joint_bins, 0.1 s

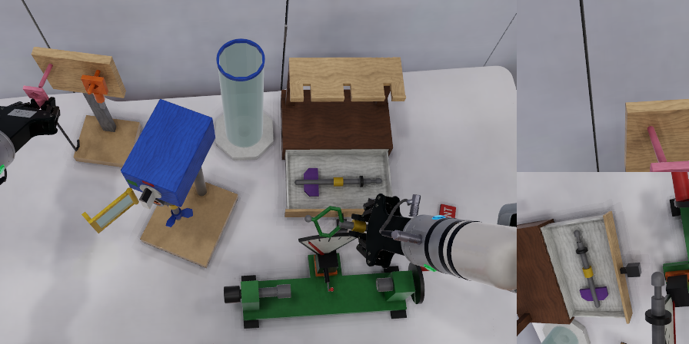R joints 53 58 36 125 52 -53 13, 346 -123 201, 42 30 -86, -90 25 -35, 15. L joints -48 -59 -21 -73 1 5 78, 569 308 208, 78 -19 -60, -24 -97 0, 14. Camera 133 33 914, 39 -4 -92, -9 -100 0

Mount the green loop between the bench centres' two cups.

132 134 126 128 126 121 132 1 128 128 128 128 128 128 128 0
